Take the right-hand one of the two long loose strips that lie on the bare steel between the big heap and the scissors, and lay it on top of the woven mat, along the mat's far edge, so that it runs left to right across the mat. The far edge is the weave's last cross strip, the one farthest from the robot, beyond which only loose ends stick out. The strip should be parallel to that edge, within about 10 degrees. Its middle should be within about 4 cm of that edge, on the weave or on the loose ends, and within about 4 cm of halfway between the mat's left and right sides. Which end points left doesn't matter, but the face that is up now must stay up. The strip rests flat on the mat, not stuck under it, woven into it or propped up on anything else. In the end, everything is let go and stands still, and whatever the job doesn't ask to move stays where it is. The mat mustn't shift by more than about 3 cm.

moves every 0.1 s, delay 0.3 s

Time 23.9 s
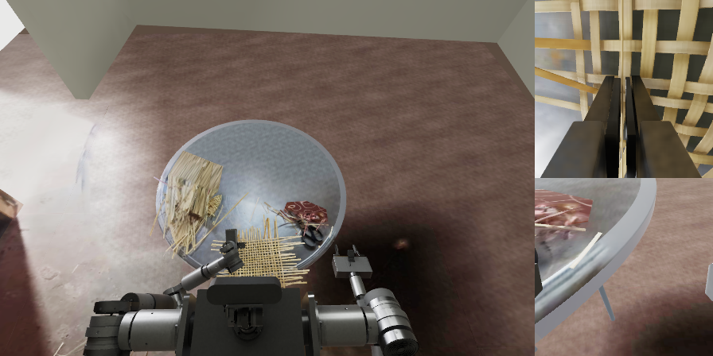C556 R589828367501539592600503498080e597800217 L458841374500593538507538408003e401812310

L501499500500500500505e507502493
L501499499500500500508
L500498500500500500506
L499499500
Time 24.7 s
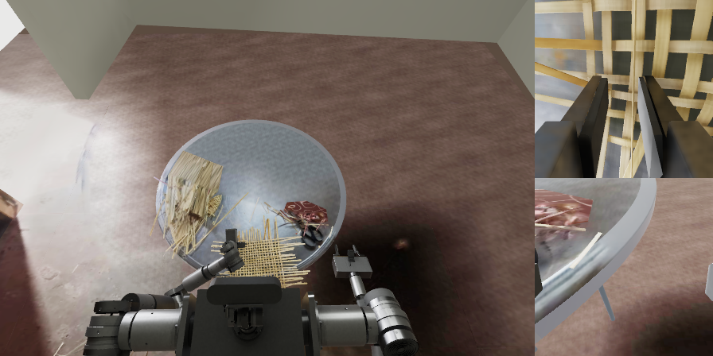C556 R589828367501539592600503498080e597800217 L458840374500593538506537408014e402812309

hold
L500498497
L501496495
L501493492
L501489490
L502493494
L501498499
hold
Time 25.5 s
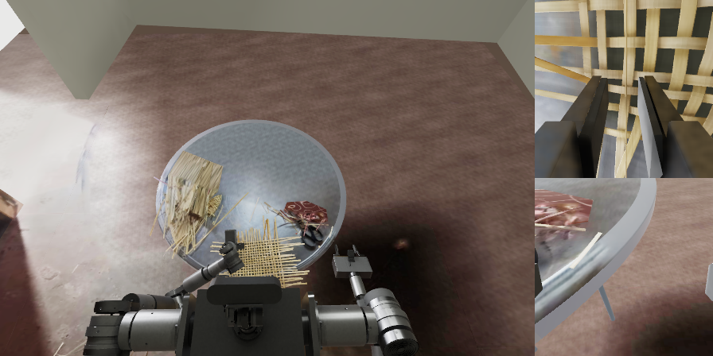C556 R589828367501539592600503498080e597800217 L457838371499593537507537407014e403813308

hold
L501499502496500500495
L502499504492500500495
L503498507489499499500
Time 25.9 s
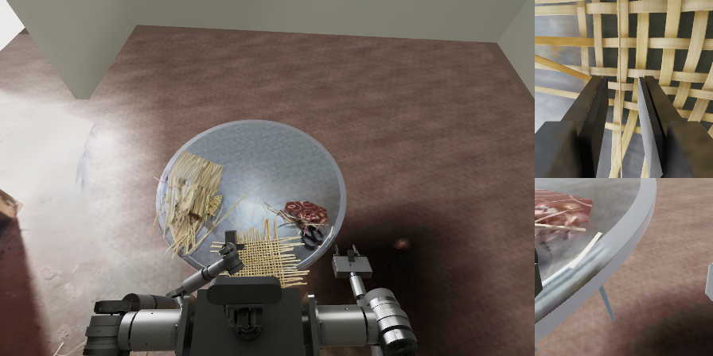C556 R589828367501539592600503498080e597800217 L457837371500593537507537407014e405812309

L502498507486499499500
L502499507485499499495e506482530
L503499508486498499495e499481533
L499500509489499500500
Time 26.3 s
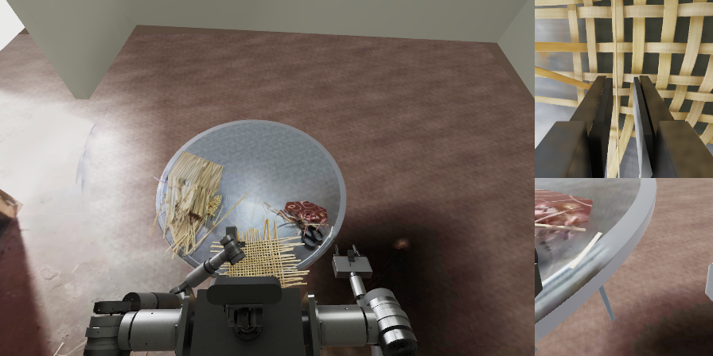C556 R589828367501539592600503498080e597800217 L458838371500598520507520402009e408808314

L499501507491499500500
L500502504495499500500e490491518
L500501503e483493517
L496501504
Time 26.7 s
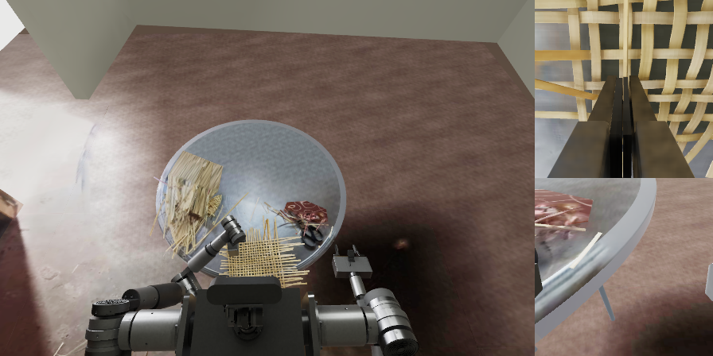C556 R589828367501539592600503498080e597800217 L458839373501600502509502400000e409803323

L498501502
hold
hold
L500500500
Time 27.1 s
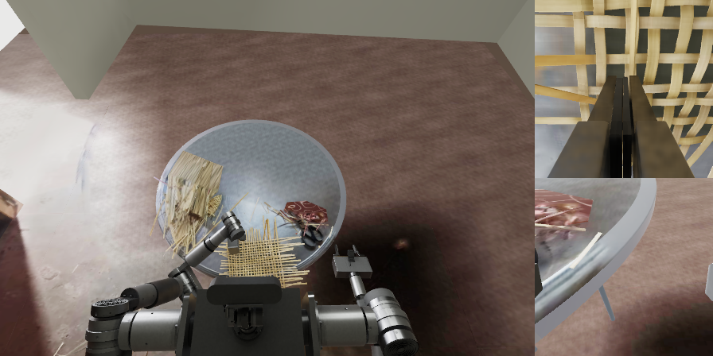C556 R589828367501539592600503498080e597800217 L459839374501600500509500400000e406800328

L500501499
L500501498e489497508
L500501498e486496510
L497501501
L499501500
L500501499
L500501498e492497506
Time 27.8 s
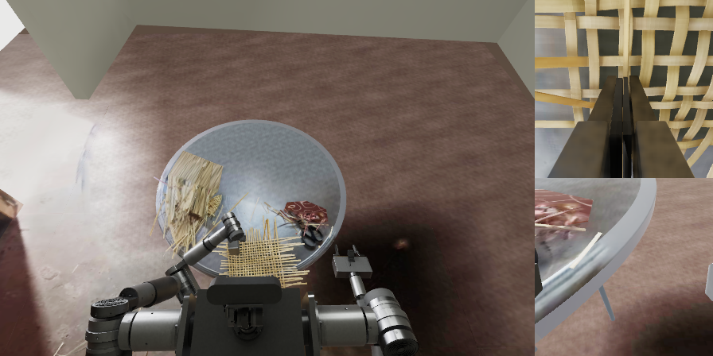C556 R589828367501539592600503498080e597800217 L459840373501600500509500400000e403800329

L500501498e491497507
L500500500
L500500500
hold
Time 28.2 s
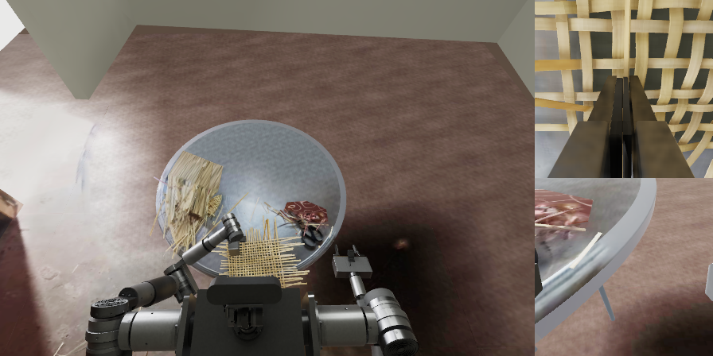C556 R589828367501539592600503498080e597800217 L459840372501600500509500400000e402799330

hold
L500500500503500500500
L500501500506500500500
L500502499511500501500
L500503498514500502500
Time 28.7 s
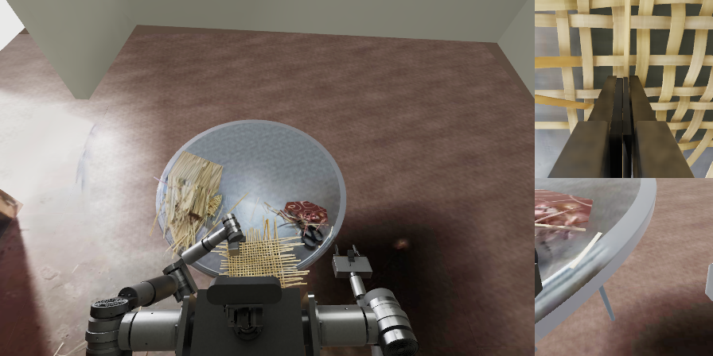C556 R589828367501539592600503498080e597800217 L459840373501600502509502400000e400800330

L500504496515501502500
L499503496515501501500
L499502496515501501500e499519472
L499503496515500502500e508524459
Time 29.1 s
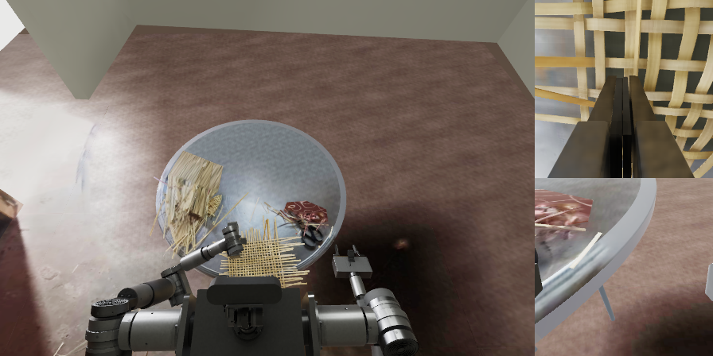C556 R589828367501539592600503498080e597800217 L459840374499597523509523403000e398804325

L501505493513500501500
L502504493513501501500
L501504494512500501500e512519447
L501507492509499501500e510515451
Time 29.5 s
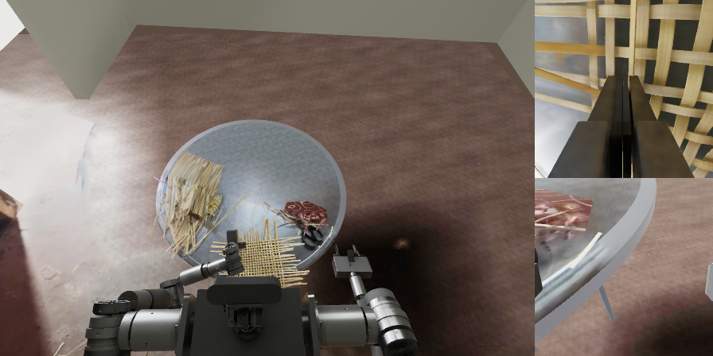C556 R589828367501539592600503498080e597800217 L458840374497589545508545411000e398811312

L502506493504500500500
L501504496
hold
hold
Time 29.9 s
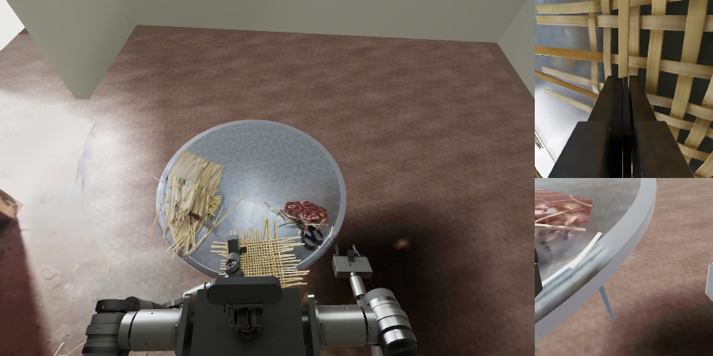C556 R589828367501539592600503498080e597800217 L459840373496581558507558419000e400817297

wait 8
L500497500500500500513
L500493500500500500513
L499488498492500499518e521497497
L498485498485500498514e531492505
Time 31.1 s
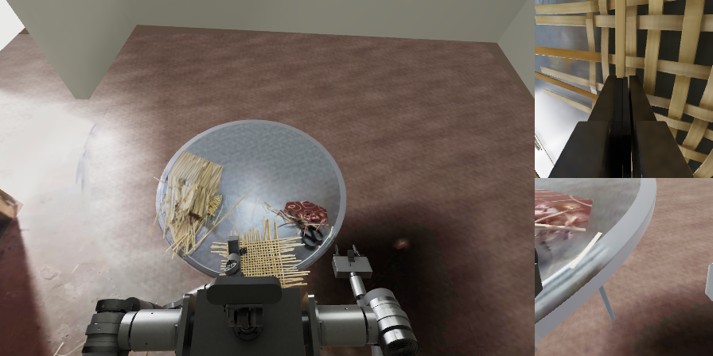C556 R589828367501539592600503498080e597800217 L460840373497581558507558419009e402817296

L496483499480499496517
L493482501478500495513
L491482503478499495500
L489484503477499496500e505477547
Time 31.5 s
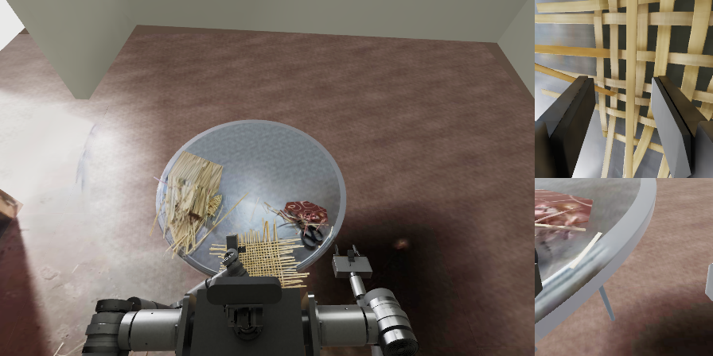C556 R589828367501539592600503498080e597800217 L457837370498592539507539408037e410814300

L487488504481500496500e491481544
L483489509487500498500
L491495505493499499500
L499497503e495497507
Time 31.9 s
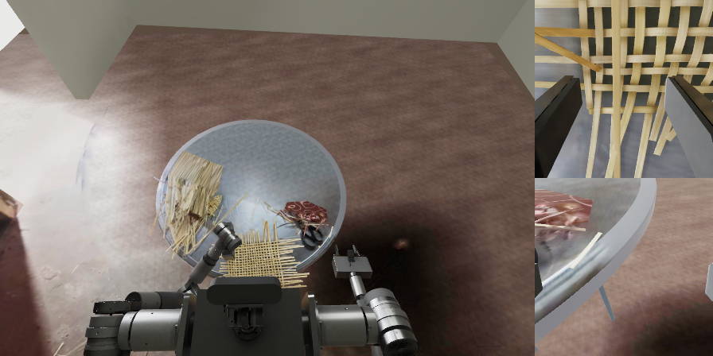C556 R589828367501539592600503498080e597800217 L453830370505600507508506401040e416806313

Le495500504
hold
hold
hold
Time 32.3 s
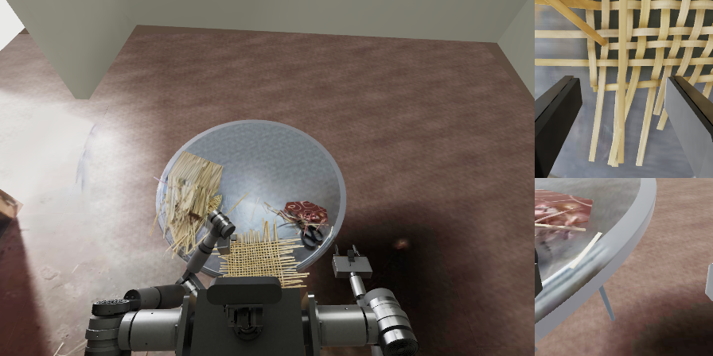C556 R589828367501539592600503498080e597800217 L451830370505600499509499400040e414803319

L502506501500500501495
L504512502500500502495
L504516501500500502494e482502507
L503518500500500502494e477502509
L497515501501501503494
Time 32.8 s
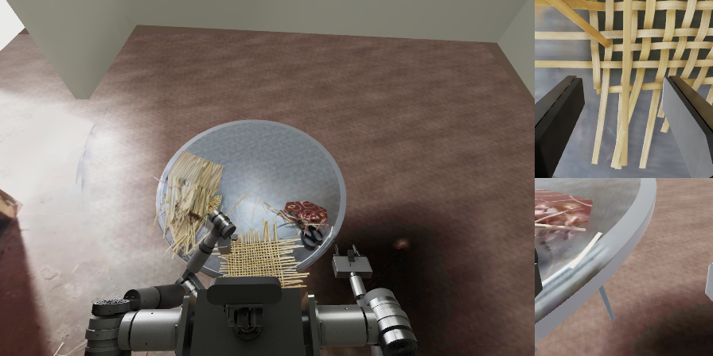C556 R589828367501539592600503498080e597800217 L452832371504600500509500400037e412804320

L499511499500500502494
L500508499500500501494e484499509
L500505499500500501494e480497513
L495502502501500502494
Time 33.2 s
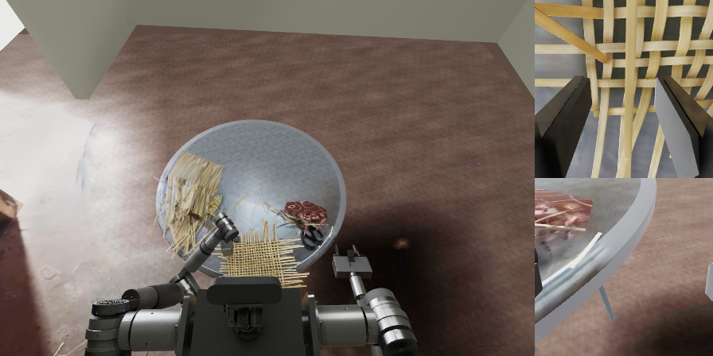C556 R589828367501539592600503498080e597800217 L453838371502600500509500400029e407804322

L498501501500500500494
L500500500500500500494
L500500500500500500494
L500500500500501500494
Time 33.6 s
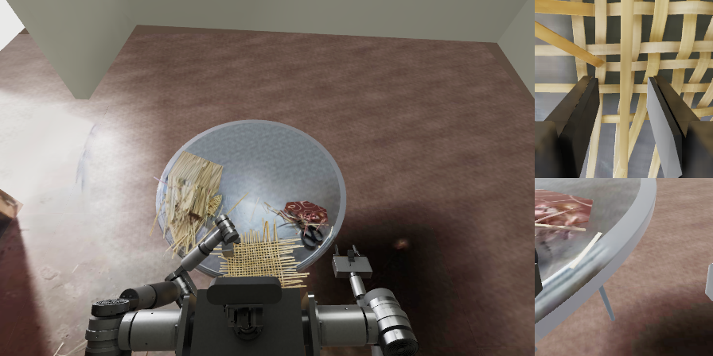C556 R589828367501539592600503498080e597800217 L453840371501600500509500400020e403804324

L500500500500500500494
L500500500500500500495
L500500500500500500495
L500500500500500500495
